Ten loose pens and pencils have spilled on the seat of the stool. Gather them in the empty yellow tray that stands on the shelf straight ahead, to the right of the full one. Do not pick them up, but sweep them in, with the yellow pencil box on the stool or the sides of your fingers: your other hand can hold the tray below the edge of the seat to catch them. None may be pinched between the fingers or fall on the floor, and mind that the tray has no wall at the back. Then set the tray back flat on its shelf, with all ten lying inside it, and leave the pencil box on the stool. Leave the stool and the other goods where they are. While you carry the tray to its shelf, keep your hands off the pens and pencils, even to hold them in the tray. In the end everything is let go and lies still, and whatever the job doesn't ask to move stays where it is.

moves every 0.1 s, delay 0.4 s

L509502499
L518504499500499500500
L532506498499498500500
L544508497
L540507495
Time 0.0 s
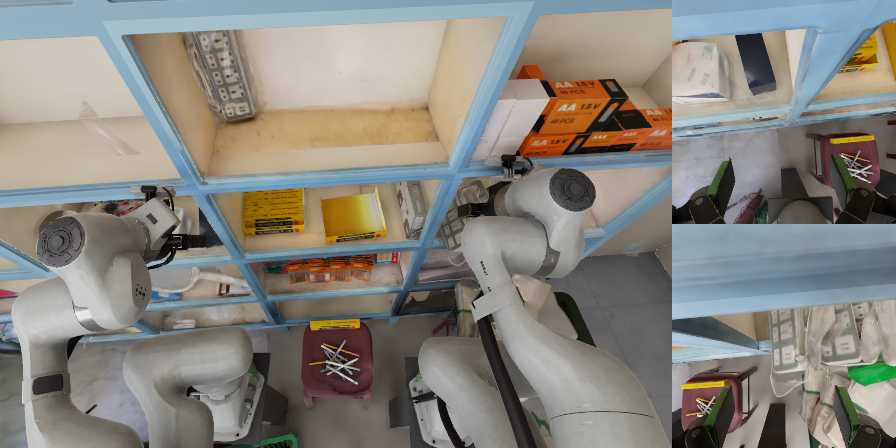C559 R588681369502588547600498500087e572635220 L407677347502587549600497501087e429666206

L543507493501498501494
L545508492502497500494
L540507492502497500494
L541508491502497500500
L543508491502497500500
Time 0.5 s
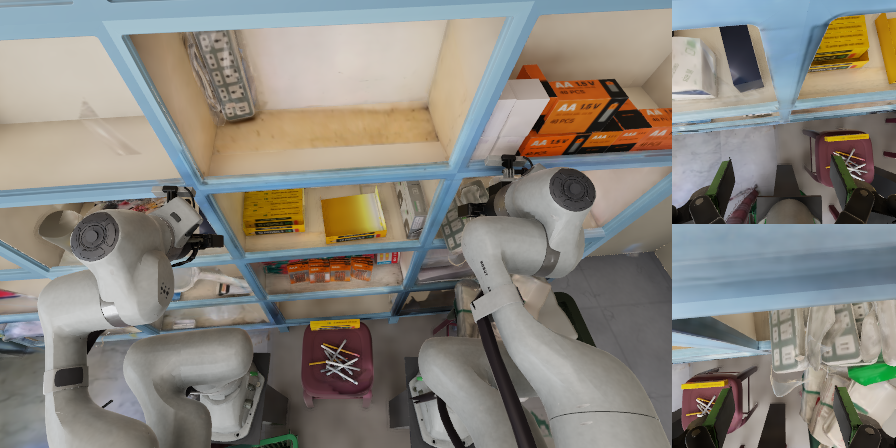C559 R588681369502588547600498500087e572635220 L418680347500589546600498502087e429666206

L537507492
L539508492501497500495e482511496
L541509492501497500495e479505498
L537507493501498499495
L541508494501498499500
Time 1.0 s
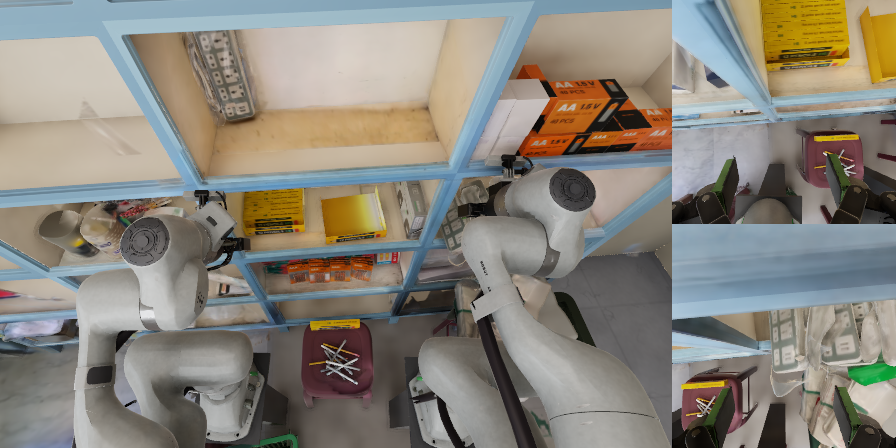C559 R588681369502588547600498500087e572635220 L434683346498589546600499505081e426669205

L543509496
L539508499e487486504
L542508502501498500495e489478506
L547509504500498500495
L546509504
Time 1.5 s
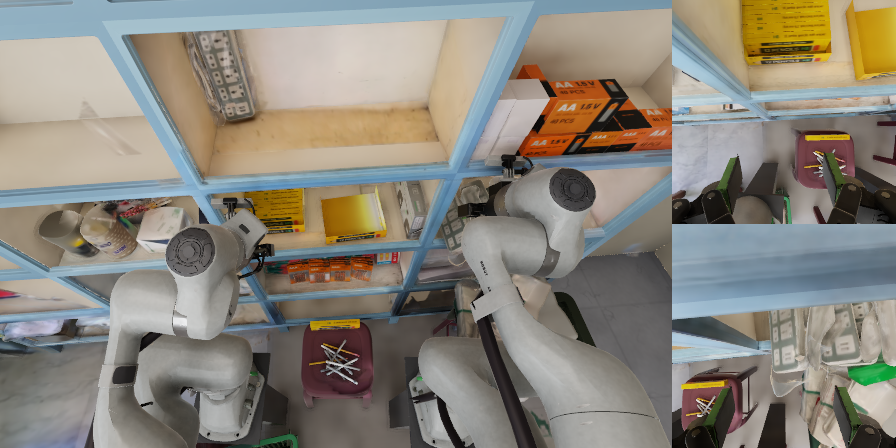C559 R588681369502588547600498500087e572635220 L447686343497589546600500508076e421669204

L549510505500499500500
L550511507
L547510507500498499500
L548512509501499499500
L549513511502499499500
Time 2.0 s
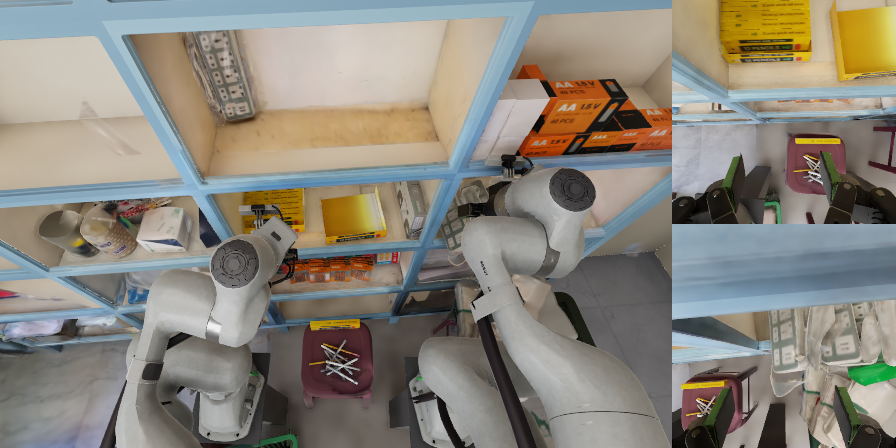C559 R588681369502588547600498500087e572635220 L460690344494587548599501510071e420666205

L545512511
L545514513502499499500
L545514516502499499500
L541513516502498499500
L543514518503498499495
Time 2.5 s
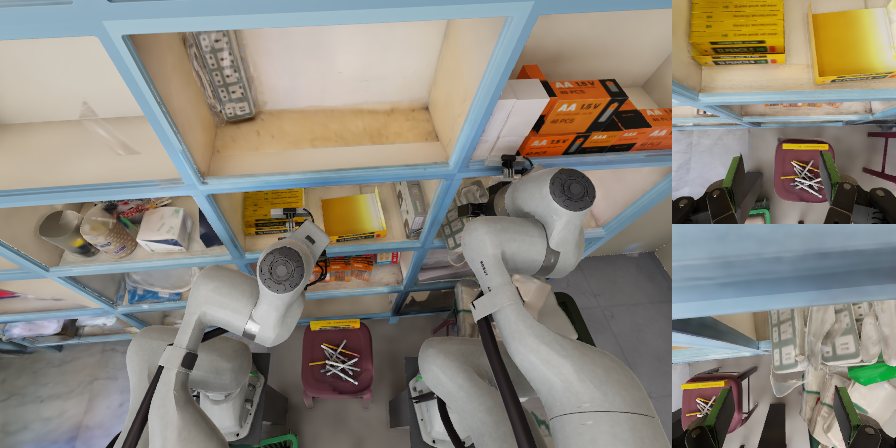C559 R588681369502588547600498500087e572635220 L476695346494586551599501510071e424658208

L545514519503498499495
L542513517503499499495
L543514519502499499500
L544515521503499498500
L540514520502499498500
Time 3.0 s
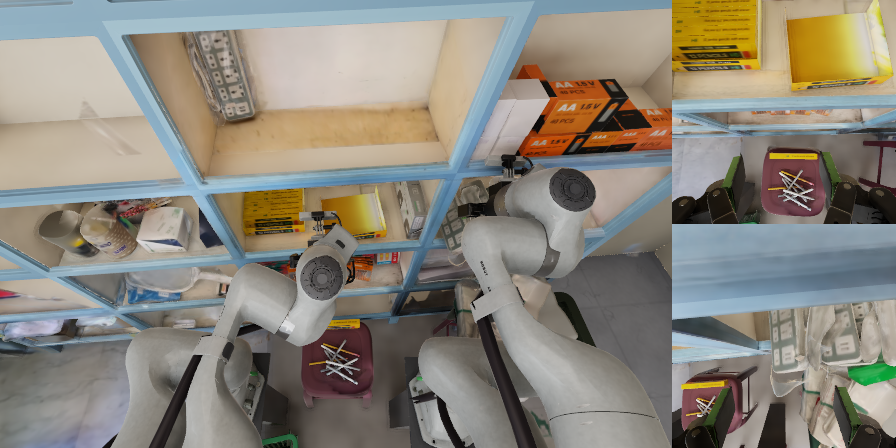C559 R588681369502588547600498500087e572635220 L489700351493583556599501511066e432651212

L540515523502499498500
L540515527503499498500
L536513525502499498500
L535514529502499498500
L535514532503499498500
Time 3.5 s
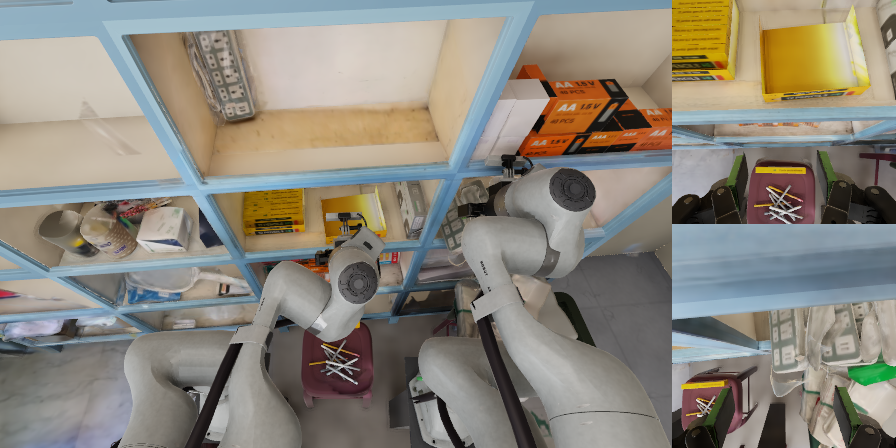C559 R588681369502588547600498500087e572635220 L502706357492579560599502511066e444648218

L530511527502500497500
L529512531502500497500
L528512534502500497500
L523509527502500497500
L523510531502499498500
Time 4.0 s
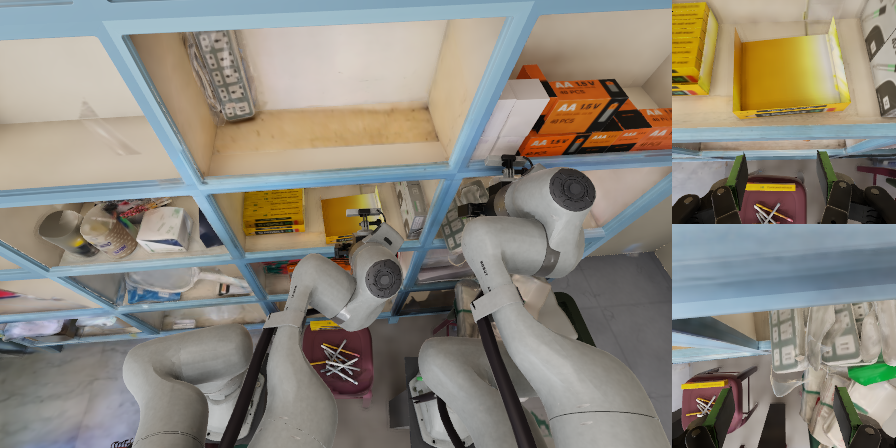C559 R588681369502588547600498500087e572635220 L513712366491576564599503511066e457646225

L523510533502499498500
L521508528502500497500
L520508528502500497500
L518506526502500497500
L517506523501500497500
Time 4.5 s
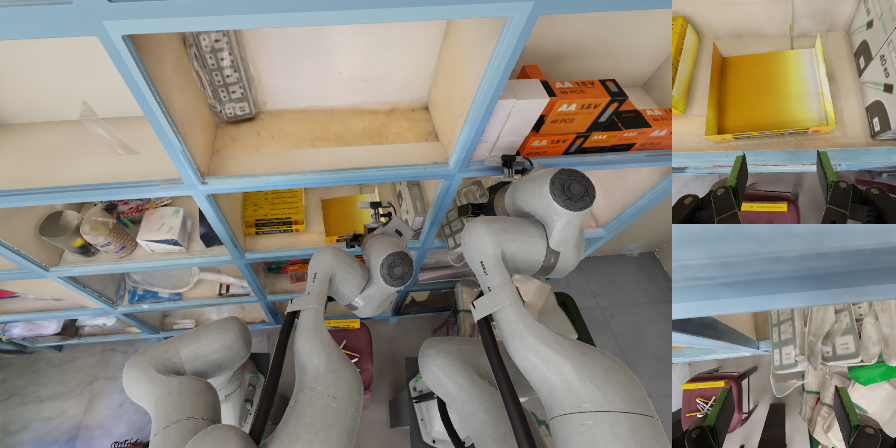C559 R588681369502588547600498500087e572635220 L520716376491574567599503511066e468646233

L516505521501500497500
L514503517
L512502514
L511502512
L511502511501500497500e509504509
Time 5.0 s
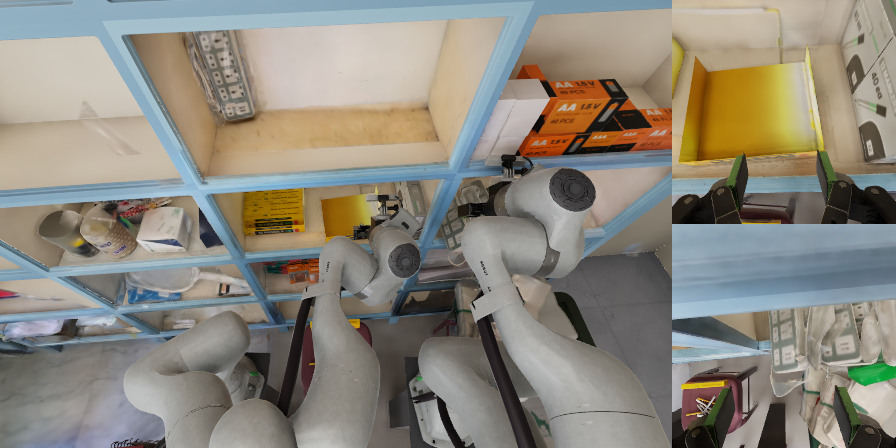C559 R588681369502588547600498500087e572635220 L525719385491572569599503510066e476648240

L510502511e509504509
L510501512
L508500513
L507499511
L506498509
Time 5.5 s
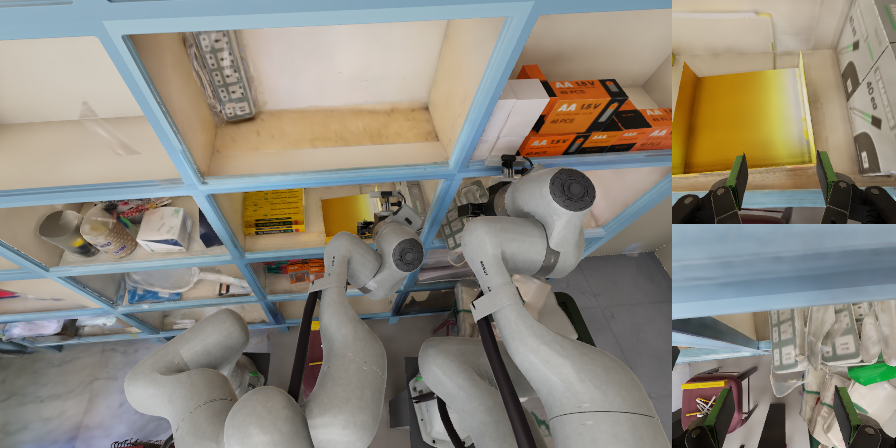C559 R588681369502588547600498500087e572635220 L527721389492571569599501511066e479649244

L505498507
L504498505
L504498505
L504498505
L503498505
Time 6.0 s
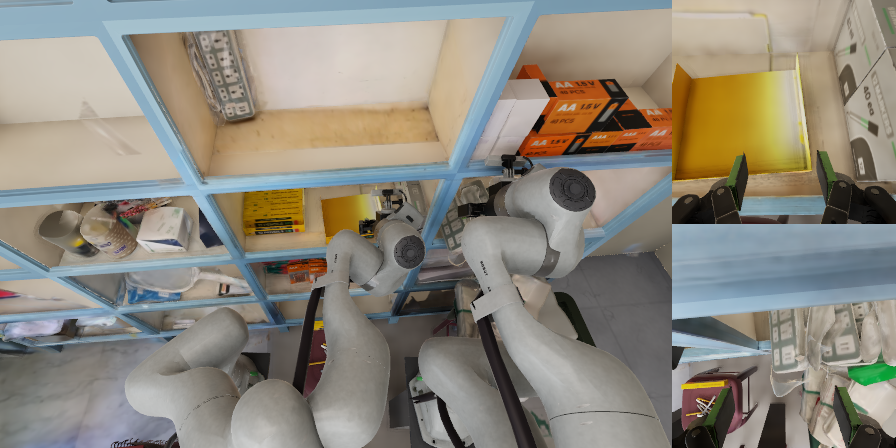C559 R588681369502588547600498500087e572635220 L528721391492572569599501511066e481649245

L502499504
L500499503
hold
hold
hold
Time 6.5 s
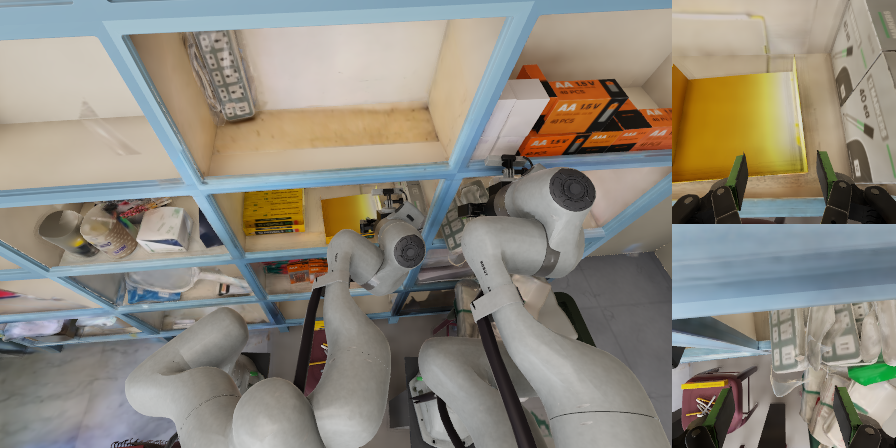C559 R588681369502588547600498500087e572635220 L529721391493571570599499511066e481649246

hold
L500504505501499501500
L500508510
L499514519501497501512
L498519527501496501512
L498522532502496500518
L498523534502496500507
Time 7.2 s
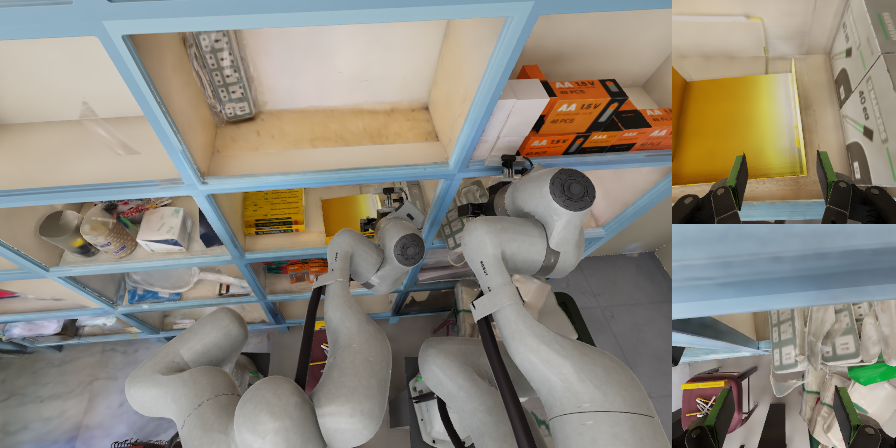C559 R588681369502588547600498500087e572635220 L529722392493571570599500510066e483650248

L499516525502497501506
L499515520502498501500
L500513516503498501500
L501510511
L500510511
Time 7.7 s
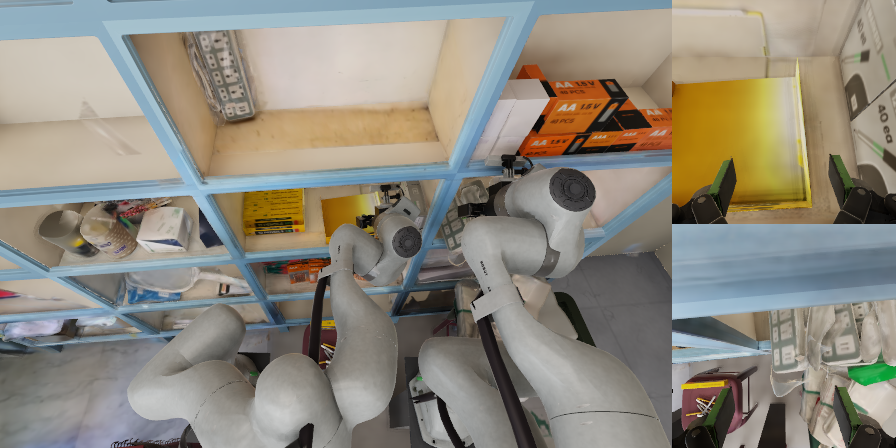C559 R588681369502588547600498500087e572635220 L528730402490572569599500514085e488652255

L500508511
L500507511
L500506510
L501505509
L501505509
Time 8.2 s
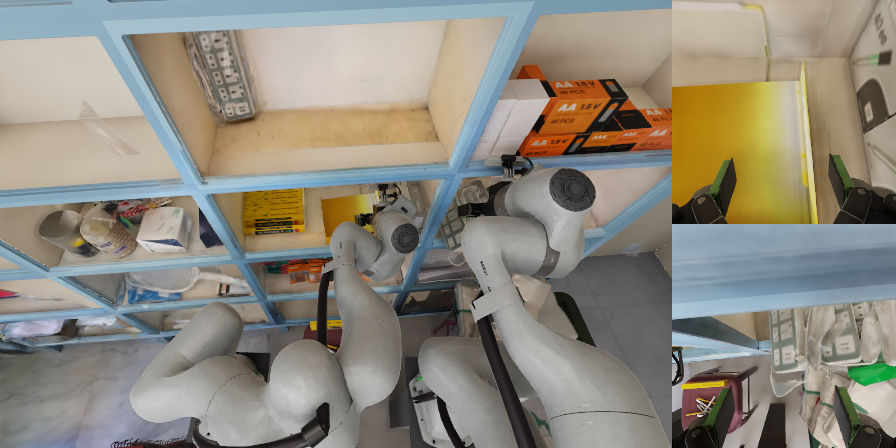C559 R588681369502588547600498500087e572635220 L527735406489572569599501515085e491655260

L502505509
L502504508
L502502506
L503499505
L503497503
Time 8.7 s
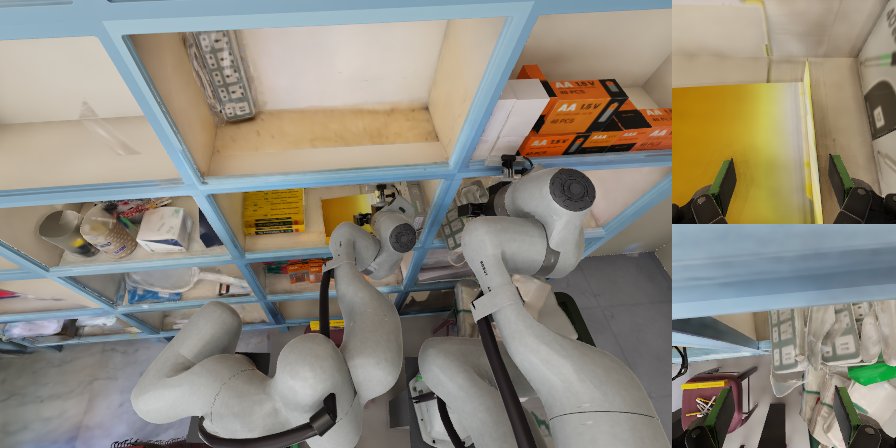C559 R588681369502588547600498500087e572635220 L527739408489572569599500516085e492656263

L503497503
L503497503
L502497502
L501498502
L500498502
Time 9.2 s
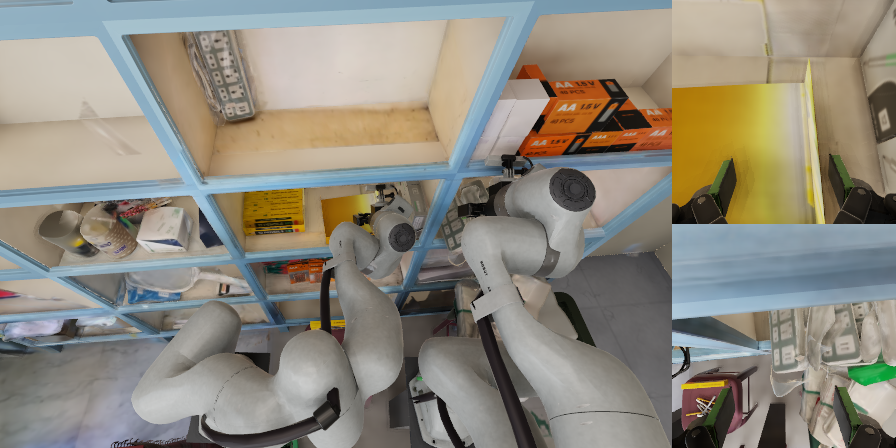C559 R588681369502588547600498500087e572635220 L527740409489571569599500516085e493657264

L499498501
L499497501
L499498500
hold
hold
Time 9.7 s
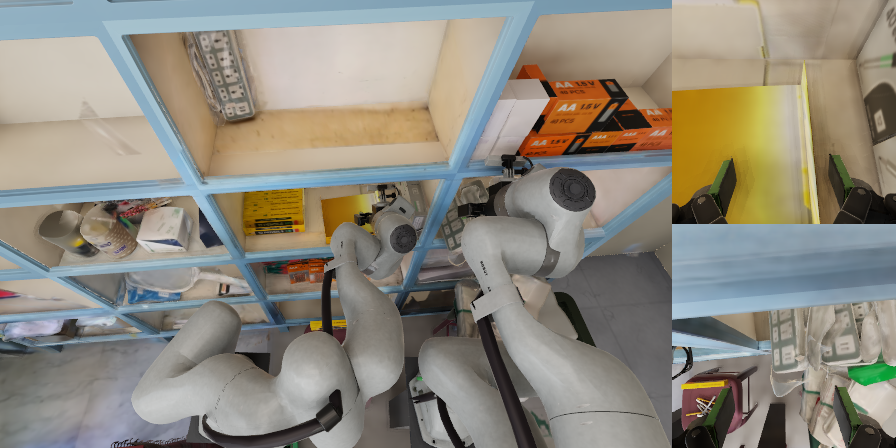C559 R588681369502588547600498500087e572635220 L527740410489570570599501515085e494658264

L500500498
L500500498
L500500498
L500500498
L500500498
L500500498
L500500498
L500500498
L500500498
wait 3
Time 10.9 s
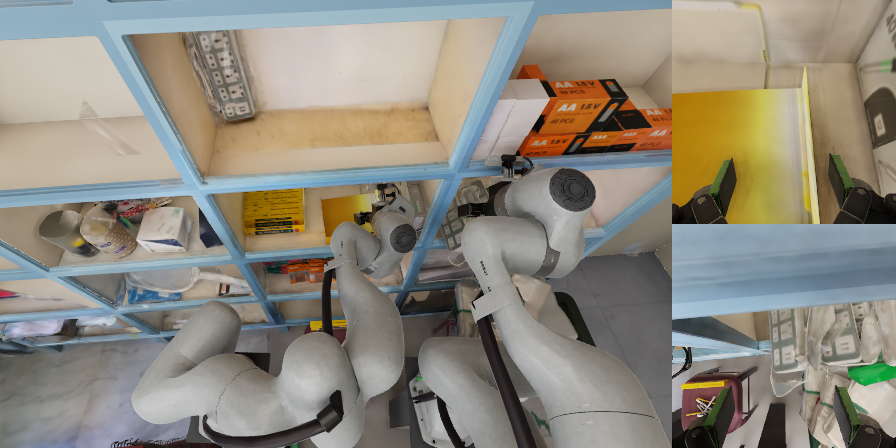C559 R588681369502588547600498500087e572635220 L527739410489570571599500515085e494659264

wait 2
L499501499499500500460
L499500499499500500460
L499500499499500500460
L499501499499500500460
L499501499499500500460
L500500499499501500460
L500500499499501500475
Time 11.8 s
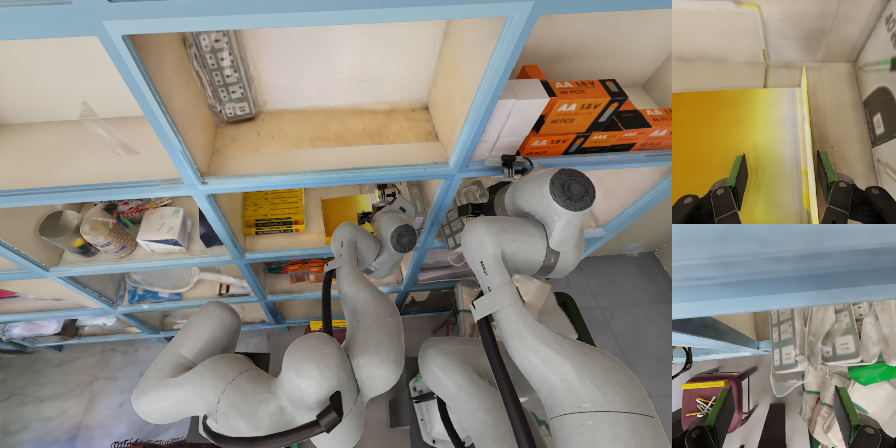C559 R588681369502588547600498500087e572635220 L527739410489570570599500516050e494659264

L500500499499501500490
hold
hold
hold
hold
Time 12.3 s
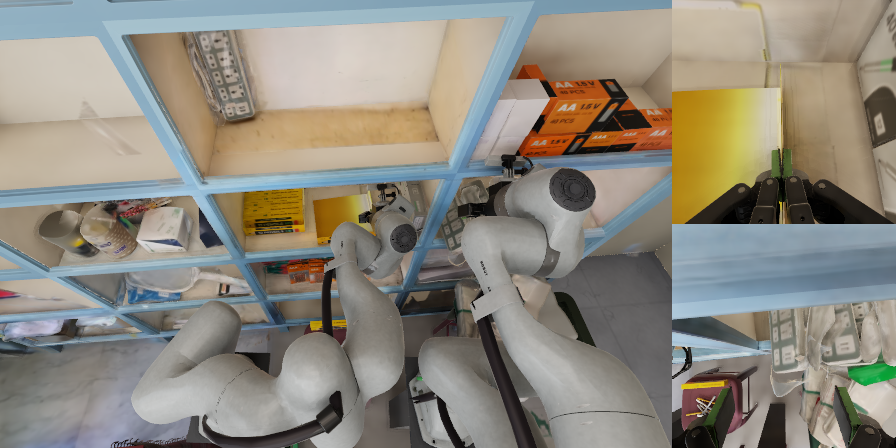C559 R588681369502588547600498500087e572635220 L527739410488570570599500516003e494658264

L500492498502501500497
L501483496504500501497
L501470494507500501497
L501460492509500502497
L500460481510500502497
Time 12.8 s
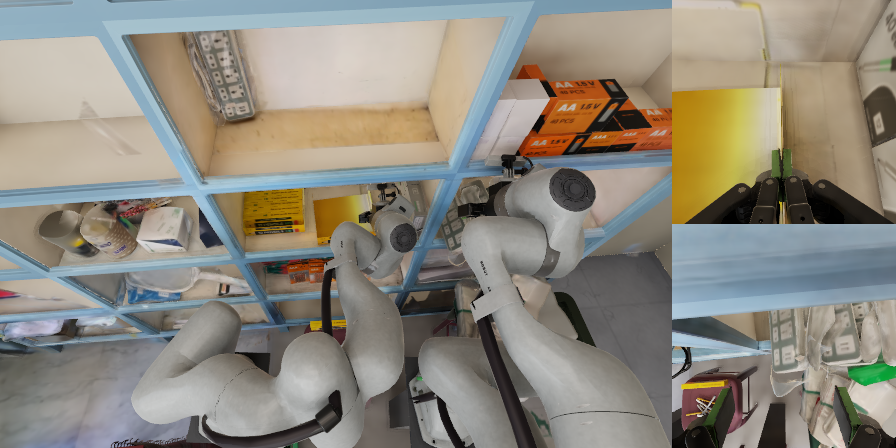C559 R588681369502588547600498500087e572635220 L527739410489571570599500515003e493658263

L498464473509500503497
L496478463507501502497
L495488457505501502497
L493495463504500502497
L493497462503500501497
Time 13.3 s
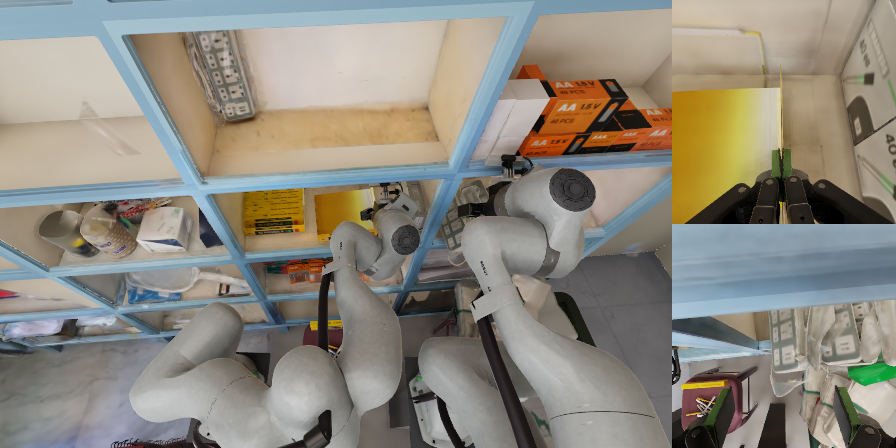C559 R588681369502588547600498500087e572635220 L529727405491567574599499513003e490656256

L493497462503501500497
L494496469
L495496465502501500497
L496497462501501499497
L497496467
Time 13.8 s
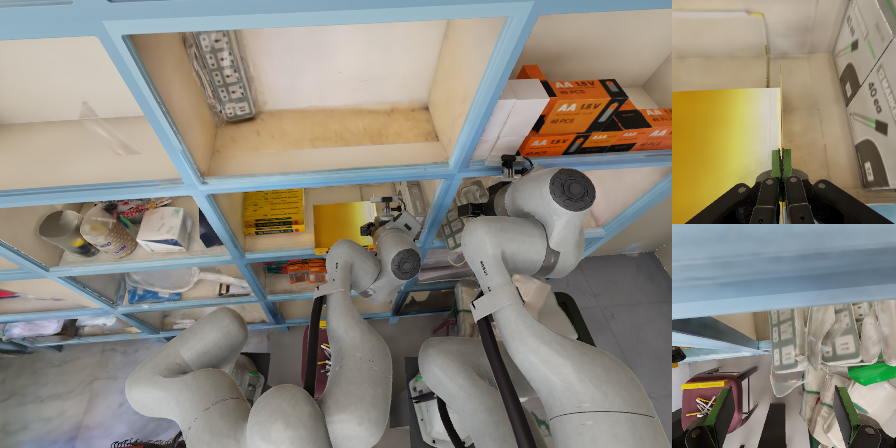C559 R588681369502588547600498500087e572635220 L528727389493567574600501509003e482655242

L497499464500501498497
L497502461499501498497
L497503464
R493503496499498500500 L497512465497500497497
R486507492498497500500 L497520467495500496497
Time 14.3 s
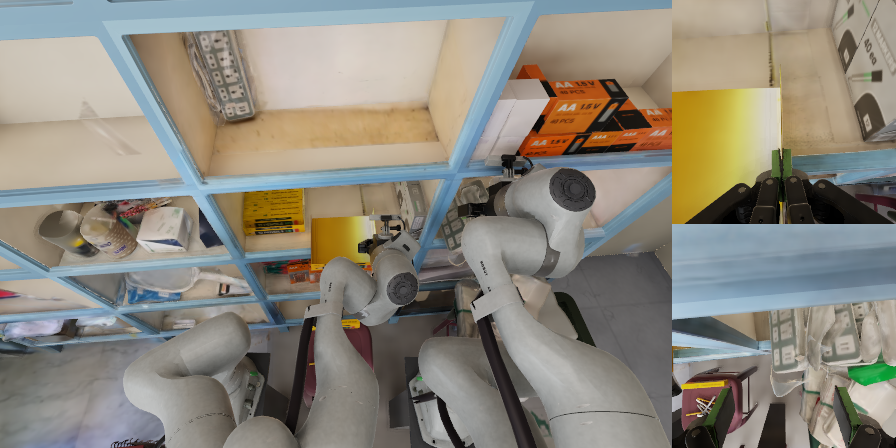C559 R588681369502588547600498500087e572635220 L526728375494568573600502506003e473654232

R484508491498497500500 L497519476495499496497
R474511485497495500500 L498522480495499496497
R465514480496493500500 L499523483495498496497
R458516475496492501500 L500527482494498496497
R454517472496492501500 L499527477495498496497
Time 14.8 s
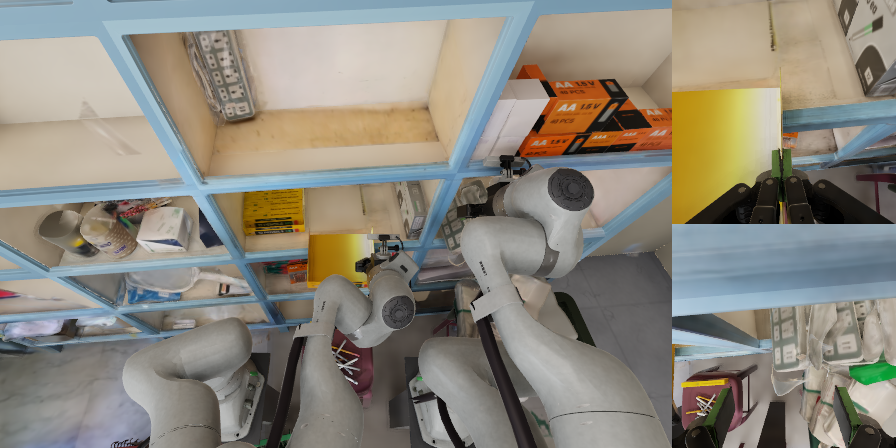C559 R586682368501589545600498501087e573635219 L524734362496571570600503503003e466653226

R454517471497492502500 L499524474497498496497
R454517470497493502500 L498521471498498496497e486507486
R465513475498495502500 L499515476500499496497
R465514476498495502500 L498513476501499496497
R464516476497494502500 L497512476502498497497
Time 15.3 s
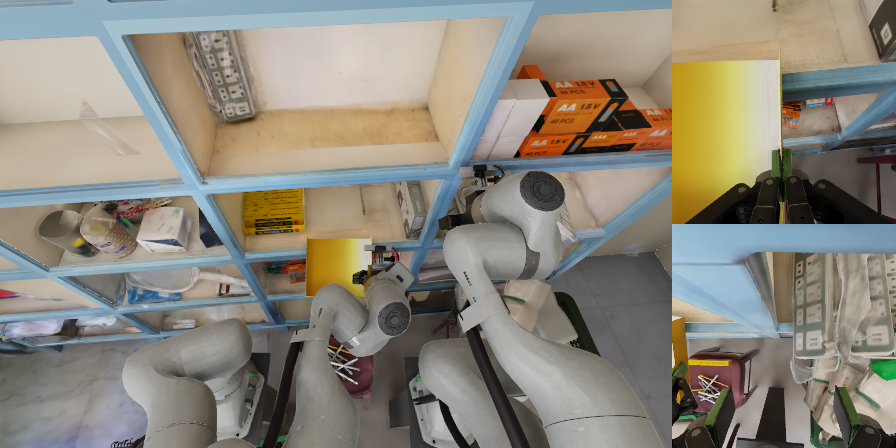C559 R573689362499592538599497512087e576637218 L523742355495576564600503503003e463651225

R459518474497493502500 L497513474503498497497
R467515478498494501500 L498509480503498497497
R466516479497493501500 L497512480503498497497
R465519479496492501500 L495515481504498497497
R461522478495490500500 L493520480504498497497
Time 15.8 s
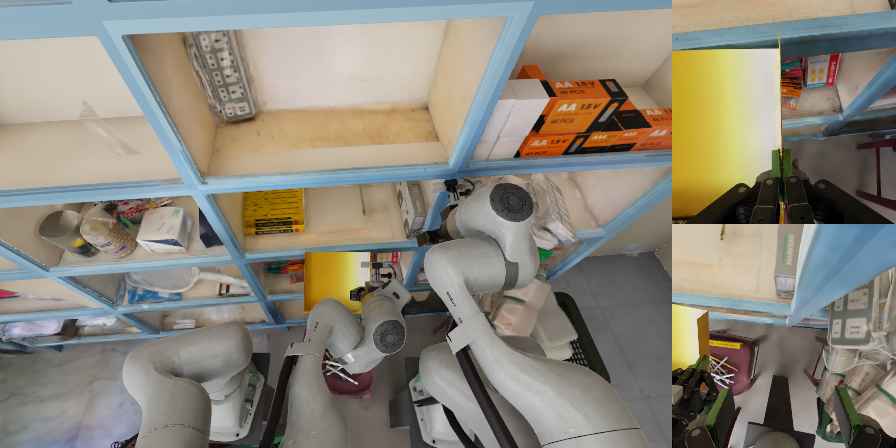C559 R560695355495594532597497522087e582640216 L521749345496578562600503502003e458651222

R468518482496492500500 L495515486504498497497
R468520484495491499500 L494518486505499497497
R467523487495490499500 L494520486506500497497
R464526488494488498500 L493525484506500496497
R463528491493487498495 L493528482506500496497
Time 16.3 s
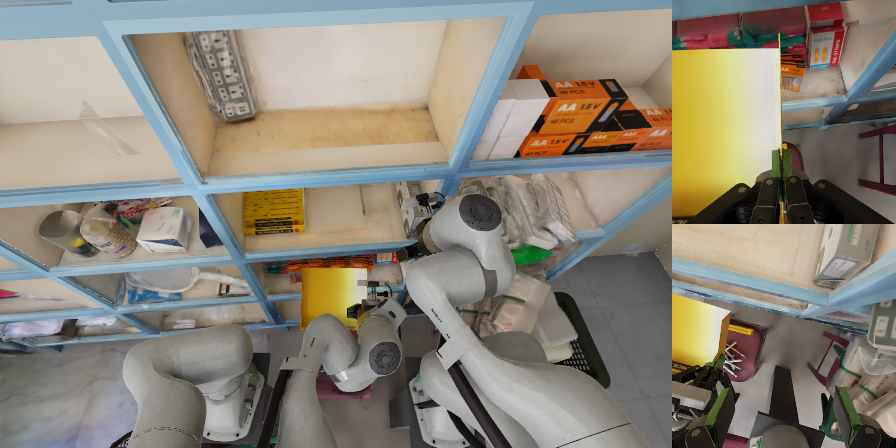C559 R548701349493596527594497535087e588640217 L518758334496580560600503502003e453653218

R464529493493486498495 L493529481506500496497
R466528495493485497495 L495529481506500496497
R468527496493485497500 L497529482507500496497
R469525496493486497500 L499529482507499496497
R469522496493486498500 L501530483507499495497
